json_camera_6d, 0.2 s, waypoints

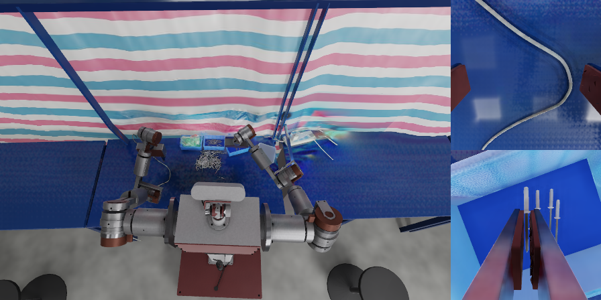R 71 -26 1586, 0 13 99, 100 4 -1, 4. L -430 58 1464, -1 50 87, 100 5 -1, 84. Camera 1421, 1 -48 -88
{"right": {"position": [0.071, -0.026, 1.586], "rotation": [0.042, -0.991, 0.129, 0.999, 0.041, -0.009], "gripper": 0.004}, "left": {"position": [-0.430, 0.058, 1.464], "rotation": [0.047, -0.864, 0.501, 0.999, 0.046, -0.013], "gripper": 0.084}}

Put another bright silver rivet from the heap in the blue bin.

{"right": {"position": [0.071, -0.021, 1.596], "rotation": [0.032, -0.991, 0.127, 0.999, 0.031, -0.009], "gripper": 0.000}, "left": {"position": [-0.430, 0.058, 1.464], "rotation": [0.046, -0.865, 0.500, 0.999, 0.046, -0.013], "gripper": 0.084}}
